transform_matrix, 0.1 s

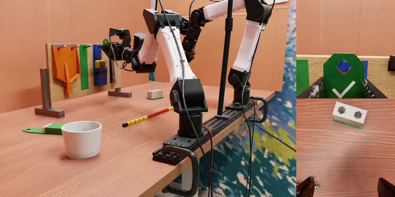R 304 -274 162, 42 1 -91, 2 -100 0, 69. L 529 -38 254, 96 4 26, 3 -100 1, 37. Camera -320 965 277, 53 -83 -19, -84 -54 0
right matrix: 0.910 0.020 0.415 0.304 0.018 -1.000 0.009 -0.274 0.415 -0.001 -0.910 0.162; gripper: 0.069
left matrix: -0.261 0.035 0.965 0.529 -0.002 -0.999 0.035 -0.038 0.965 0.007 0.261 0.254; gripper: 0.037

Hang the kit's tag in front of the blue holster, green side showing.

right matrix: 0.909 0.020 0.416 0.304 0.018 -1.000 0.009 -0.274 0.416 -0.001 -0.909 0.162
left matrix: -0.242 0.008 0.970 0.534 -0.009 -1.000 0.006 -0.044 0.970 -0.008 0.242 0.243; gripper: 0.000
